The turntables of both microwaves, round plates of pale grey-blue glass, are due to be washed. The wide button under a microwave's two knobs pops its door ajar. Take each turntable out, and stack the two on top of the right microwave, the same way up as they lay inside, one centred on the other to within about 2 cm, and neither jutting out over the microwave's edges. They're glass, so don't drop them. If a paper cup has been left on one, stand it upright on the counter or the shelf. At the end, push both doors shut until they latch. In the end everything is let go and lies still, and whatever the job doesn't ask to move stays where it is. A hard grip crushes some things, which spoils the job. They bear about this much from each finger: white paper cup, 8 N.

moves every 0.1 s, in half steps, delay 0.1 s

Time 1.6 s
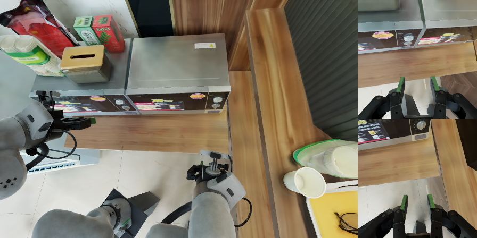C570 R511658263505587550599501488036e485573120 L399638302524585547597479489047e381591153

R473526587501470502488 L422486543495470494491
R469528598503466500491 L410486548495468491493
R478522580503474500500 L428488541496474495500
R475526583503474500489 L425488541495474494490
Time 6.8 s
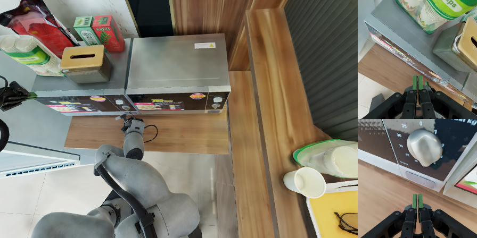C570 R412725334467564570590499543001e476624220 L344633327511586551575459553000e386572185

R488486567508504506499
R484484550505502503499e472520500
R484492534e473514499
R488496523
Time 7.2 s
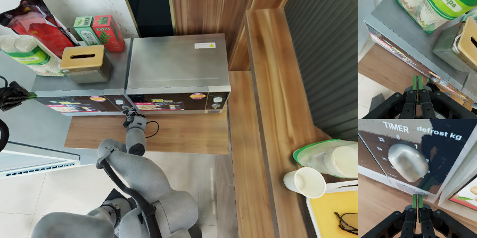C570 R411724339468561572591500541001e475629222 L344632327511586551575459553000e386572185

R491494520
R493480495497500500499
R495466468490500498499
R495454447485500494499e463404455
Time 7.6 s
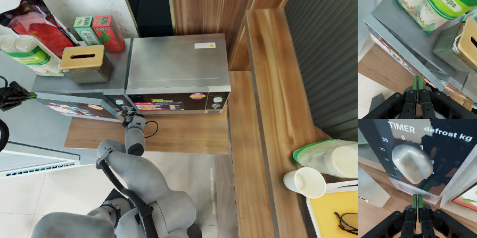C570 R410724339468562572591500541001e473627221 L344632327511586551575459553000e386572185

R497452446485500494499e465402454
R500448440485500494499
R507454440485500494499
R513462443485500494499
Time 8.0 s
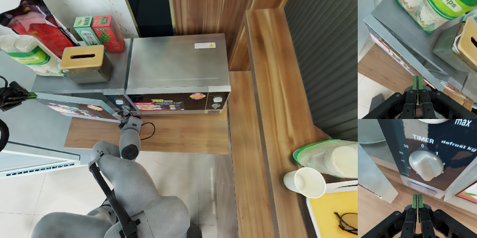C570 R408719333469566568591499542001e469619216 L344632327511586551575459553000e386572185

R514468447486500496499
R513472453486500496499
R510476458489500496499
R509478464490502498499
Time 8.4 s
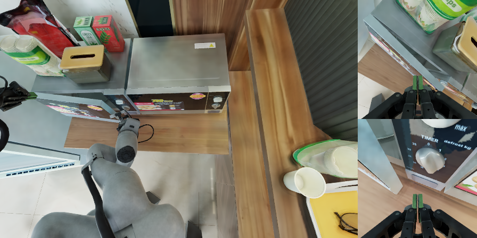C570 R409716328471570565591499542001e466612212 L344632327511586551575459553000e386572185

R508478465492502499499
R506480467492502499499
R507478468492500499499
R507480474492500499499
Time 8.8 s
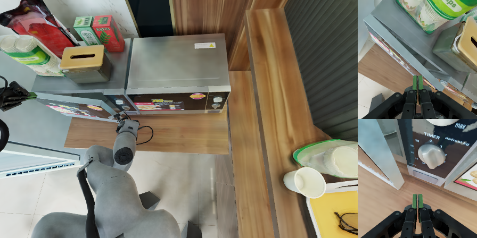C570 R409715325472572564591499542001e464608209 L344632327511586551575459553000e386572185

R506482479493500501499
R504486483
R504488486
R504490486
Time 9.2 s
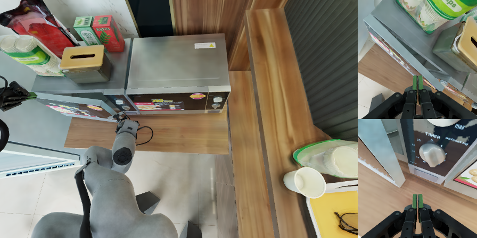C570 R409714324472572563591499542001e463606207 L344632327511586551575459553000e386572185

R504490489
R502488490
R501490492
R501494494
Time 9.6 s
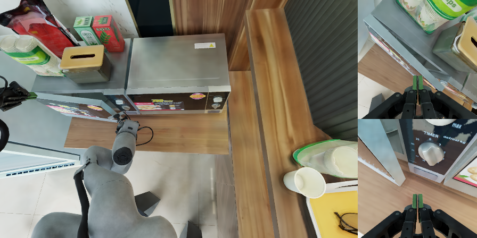C570 R410713322472573562591500542001e463605206 L344632327511586551575459553000e386572185

hold
hold
R500504503
R500504503
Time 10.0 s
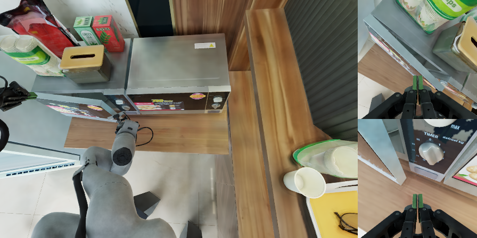C570 R410712322472574561591500542001e463604206 L344632327511586551575459553000e386572185

R498502504
R497502503
R497502503
R498502504
R498502504
R498502504
R498502504
R498502504
R498502504
R498502504
R498502504
R498502504
R498502504
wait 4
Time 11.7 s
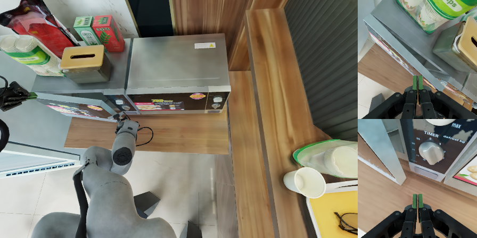C570 R410713322472574562591500542001e463604206 L344633327511586551575459553000e386572185

R527488496499504498499
R556476493496508498499
R582466487495510497499
R570466481494508499499
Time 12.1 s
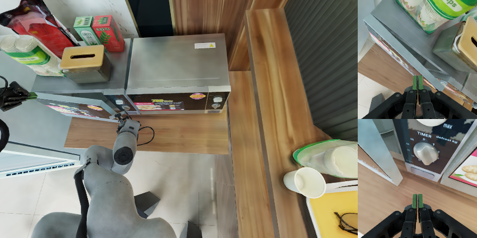C570 R415712324474574563592499539001e464603205 L344633327511586551575459553000e386572185

R574460468492508499499
R579458461490508500499
R594456457489510499499
R575462459489508499499
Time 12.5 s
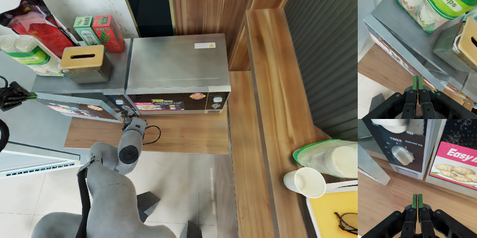C570 R425707324478574563594499534001e466599203 L344633327511586551575459553000e386572185

R577462455489508499499 L521508506
R577460452489508499499e521440444 L540516514
R586460450487510500499 L559524521
R571468454490506500499 L552518522
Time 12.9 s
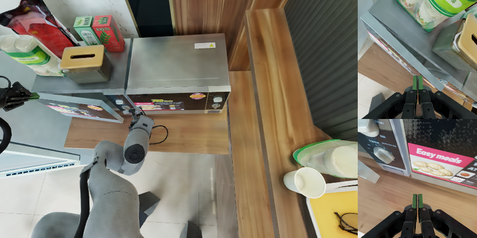C570 R436702323482576562596499529001e467593198 L348634328512586550575460552000e386572185

R576468453490506500499 L557522526
R580466452489508499499 L563526529
R590464452487508500499 L572530531
R571470454489506499499 L557526528
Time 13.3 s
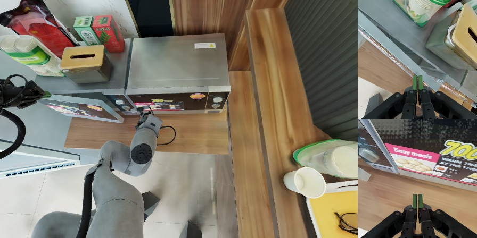C570 R447698321486578561597499524001e470589194 L357638331512586550576460551000e386572186

R571472454490506500499 L557528528
R577476455490506500499 L559530531
R590478455490508500499 L569534537
R571482457490506500499 L554530531
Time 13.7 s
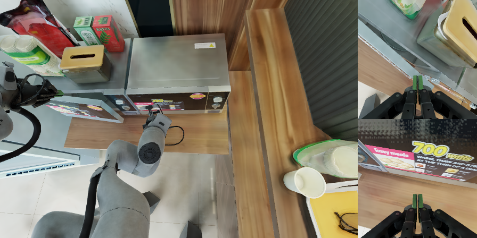C570 R459694320489579560598499520001e472585190 L367642334512586550576459551000e387572187

R574486460490506500499 L556532534
R576492461491504502499 L558534536
R588496462491506502499 L569536539
R572498464493502501499 L554530534
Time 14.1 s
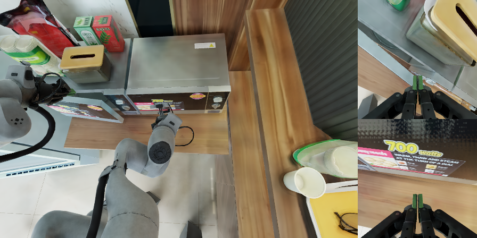C570 R470692319492580559599499515001e475583188 L376646337512586550576460551000e388571190

R576504466496500501499 L550540536
R580508471496498501499 L547548539
R587514473497498503499 L554558541
R568508475 L544550534
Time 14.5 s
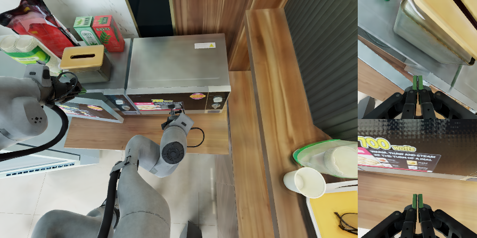C570 R483694318494581558599499512001e479583189 L384651341511586550577461551000e390570194

R566514480498498501499 L527534527500494497500
R565518485501496502499 L511518520500494497500
R573524492 L503508516502494496500
R560518495503496500499 L500504513502494496500
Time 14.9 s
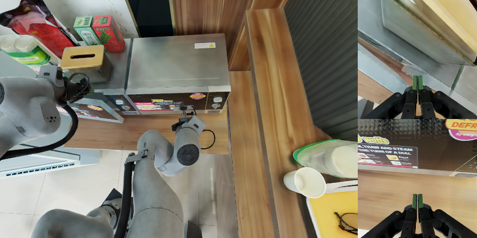C570 R493697317494581558599500511001e485583191 L387655343510586550577461551000e390569198

R567522502 L500504513502494496500
R569530505503498500499 L502504512
R577536509506498501499e564522528 L500504510
R563532508e556518524 L499504506
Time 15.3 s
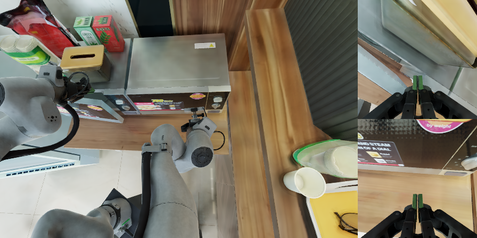C570 R503700317494580560599500510001e491584193 L388655344511585551575459552000e391569199

R570532510 L495500504
R577530512504500499499 L494498502
R580534512 L496496501
R562528509 L498496501
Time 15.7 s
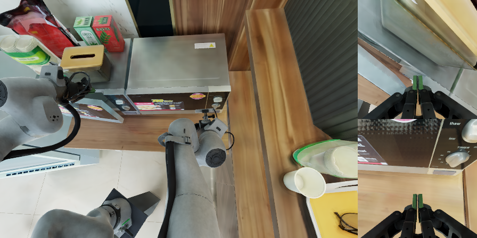C570 R515705318494579561600500509001e498587197 L388656344511585551574459553000e391569200

R563532513507498499499
R564536518508498501499
R573542523510498500499
R558532520507496499499
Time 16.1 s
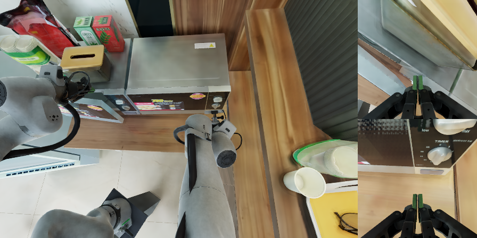C570 R525709320495577563600500508001e503591200 L388655344511585551575459553000e391569200

R538542536513496500499
R518552553521496501499
R508562566527496501499e535572552
R510552556520496499499
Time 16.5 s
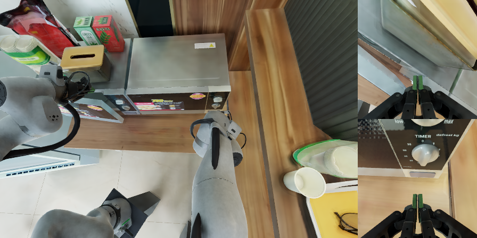C570 R528716325493572569600502508001e508598205 L388655344511585551575459553000e391569200

R518548560517498496499
R519542567516498497499
R515526565512498495499
R511518561506498495499
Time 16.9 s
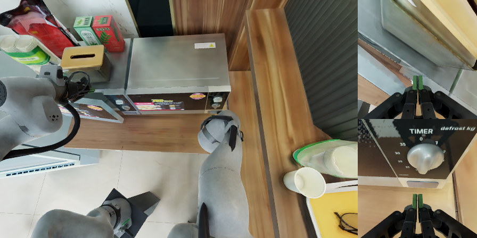C570 R530722334492566575600502509001e510606211 L388655344511585551575459553000e391569200

R508510548503500495499
R505506535
R508504519
R509500514
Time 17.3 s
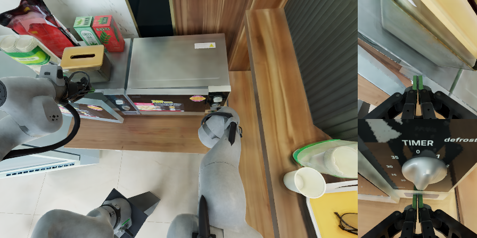C570 R530724338492564576600502509001e510610214 L388655344511585551575459553000e391569200

R508486494493498495499
R507474471489498496499
R507460445483500496499
R504446419479502497499
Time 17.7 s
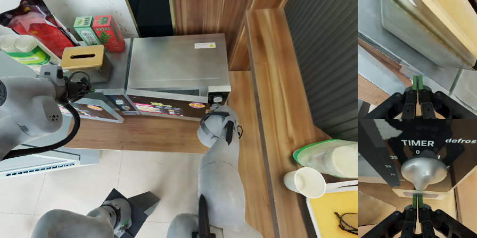C570 R530723338493567574600500510001e510609213 L388655344511586551575459553000e391569200

R502434398477500498499
R498444409480500498499
R496430416483498498499e481408433
R493420423483498498499
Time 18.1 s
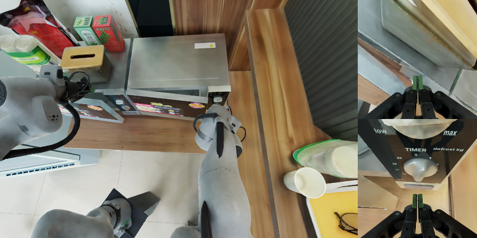C570 R531716330493573568600500510001e510601207 L388655344511586551575459553000e391569200

R494410427482498497499
R492400440483498498499
R488396450486498501499
R488396460487498503499
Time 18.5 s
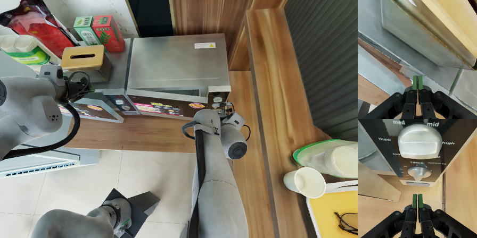C570 R531702328494576564599499511001e505593201 L388655344511586551575459553000e391569200

R491424461488498502499
R495428465488498502499
R496428467488498502499
R497418474488498502499
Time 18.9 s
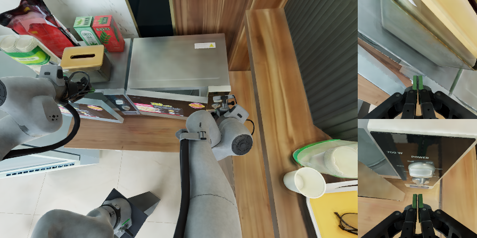C570 R531690328494578562599499512001e500587195 L388655344511586551575459553000e391569200

R496434473490498500499
R494428477491498502499
R495424481488496502499
R496414485488496502499
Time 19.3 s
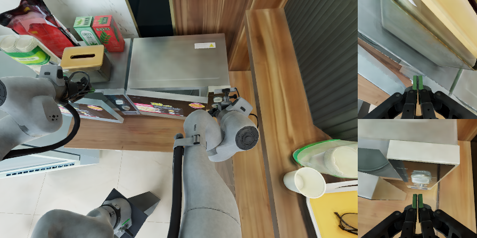C570 R530679328493580560599499513001e498583191 L388655344511586551575459553000e391569200

R499432486491498502499
R488434495490498500499
R477436503487496500499
R468430511484496500499
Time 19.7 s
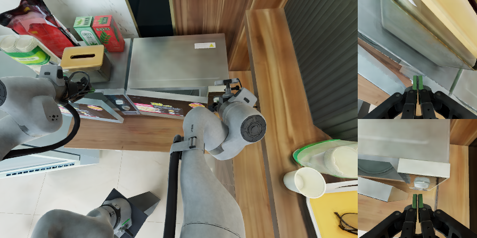C570 R529667330492582557599499515001e497581188 L388655344511586551575459553000e391569200

R475446507487496500499
R470452514489496499499
R466462518486496499499
R461466525485496497499
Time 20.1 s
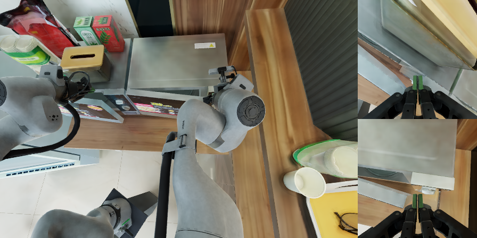C570 R522658334490584554598500519001e496581189 L388655344511586551575459553000e391569200

R465474526486498496499
R473490527487498497499
R482506525489500496499
R489514522489500496499
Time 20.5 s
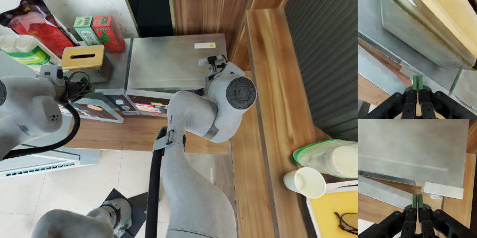C570 R515653338488586550598501521001e494583191 L388655344511586551575459553000e391569200

R494516518489502496499
R497514515492502496499
R499510511492502496499
R499508508492502496499
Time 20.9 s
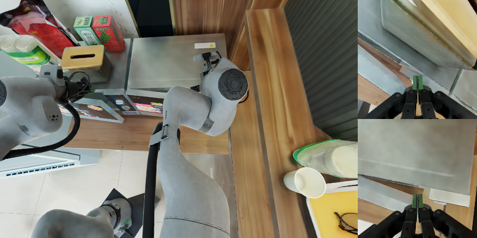C570 R511655342488586549598501522001e494585194 L388655344511586551575459553000e391569200

R501508507492500496499
R501508507492500496499
R505508503492502496499
R510508500493502498499
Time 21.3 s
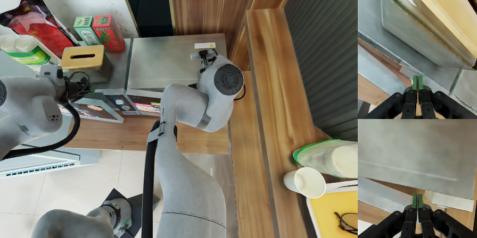C570 R509655343488587548597501523001e493587196 L388655344511586551575459553000e391569200

R512508495493504498499
R515508493495504497499
R514508491495504497499
R515506490495502497499
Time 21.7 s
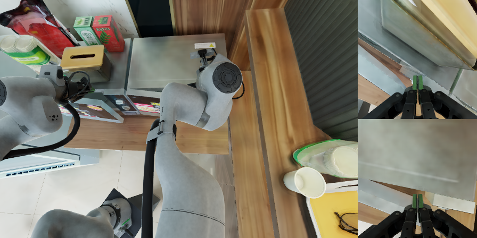C570 R509655344489587548597500522001e493587197 L388655344511586551575459553000e391569200

R512506493496502498499
R508504494
R503502497
hold
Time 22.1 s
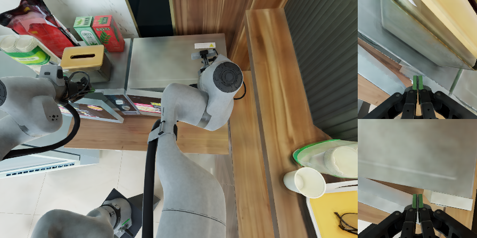C570 R511656343490588546598500522001e493587197 L388655344511586551575459553000e391569200

hold
hold
R500522500 L500520500
R500542500 L500542500
R500562500 L500564500
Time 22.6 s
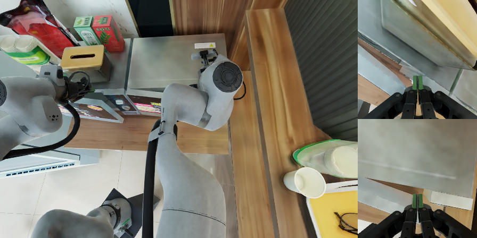C570 R511657343490589545598500521001e493588197 L387656344511586550575460553000e391569201

R500572500 L501578502
R496560483 L501566486
R489542465 L499550467
R481520438505498503499 L493528441
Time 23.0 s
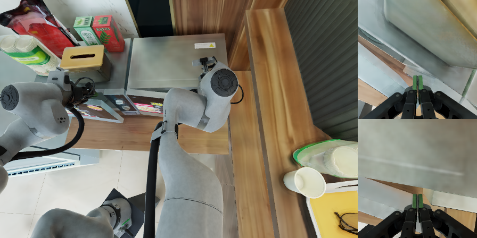C570 R512668342492590543598499520001e493588198 L387666342510587548576462553000e391569202

R473502416505496503499 L488512422505498496500
R458490398505498506499 L474502405502496496500
R446486387505500509499 L461498395501496494500
R439486382503502510499 L457496391498494494500
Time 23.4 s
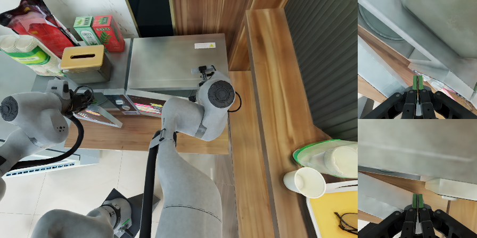C570 R509669334491590543598500519001e492584193 L383668333510587548574461555000e390570195

R451490403505504509499 L471496415498496494500
R448492405505506509499 L470498419498496494500
R445496405503508510499 L465500420496496495500
R438498399503508510499 L455502413495494497500
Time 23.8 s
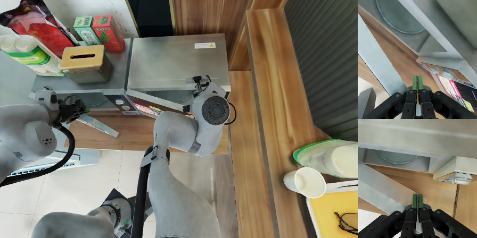C570 R502668323489589543598504517001e491578183 L377667322511588546571461558000e390572184

R449496415504506507499 L462502428497496497500
R442494416504506507499 L454502432497496497500
R434494420504506507499 L447502435497496497500
R423494416502506506499 L437504433497496497500
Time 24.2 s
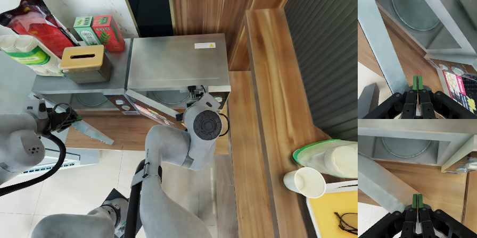C570 R495668314486589543599509514001e491574175 L369667313511589544569462561000e390574176

R437496430504504505499 L451504447
R433496431504504505499 L445504449497496497500
R429496432504504505499 L441504450
R419496429504506505499 L430504449497496497500
